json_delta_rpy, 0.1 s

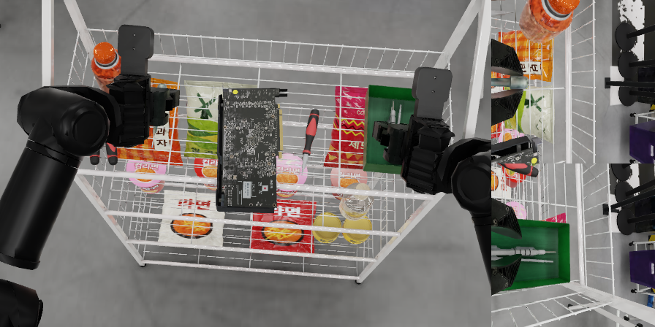R 604 -215 78, 57 2 -82, -2 -100 -4, 22. L 638 210 80, 57 -3 -82, -2 -100 2, 14. Camera 138 14 1090, 35 3 -94, 8 -100 0

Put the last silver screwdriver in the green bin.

{"right": {"position": {"x": -2.6, "y": 7.1, "z": 0.9}, "rotation": {"roll": 1.3, "pitch": 0.1, "yaw": 0.2}, "grip": 0.39}, "left": {"position": {"x": 0.5, "y": -4.3, "z": 5.0}, "rotation": {"roll": -1.3, "pitch": -0.3, "yaw": 0.0}, "grip": 0.00}}
